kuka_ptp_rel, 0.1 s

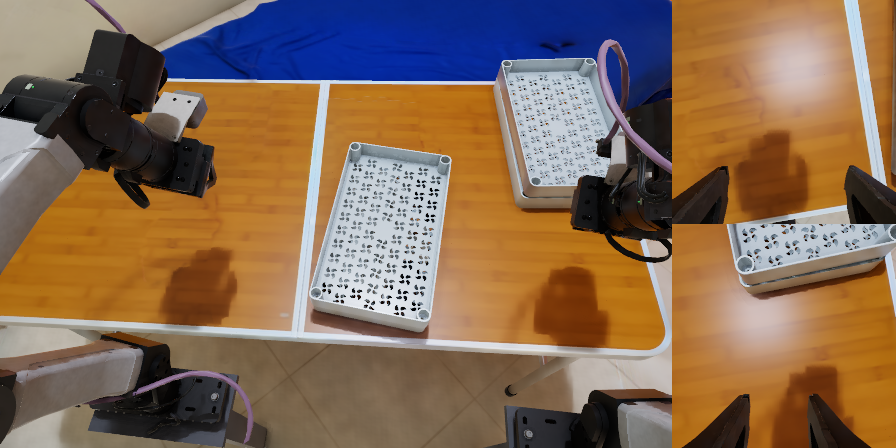R joints 7 67 54 -48 6 12, 283 -292 181, 48 -5 -87, -11 -99 -1, 29. L joints -8 69 68 -66 0 0, 265 274 229, 40 -5 -92, -13 -99 0, 60. Camera -78 0 731, 49 10 -87, 11 -99 -5

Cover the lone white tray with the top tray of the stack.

R: PTP_REL {A1 0.00, A2 -0.02, A3 0.01, A4 -0.01, A5 -0.07, A6 -0.08}
R: GRIP(29.9)
L: GRIP(59.6)
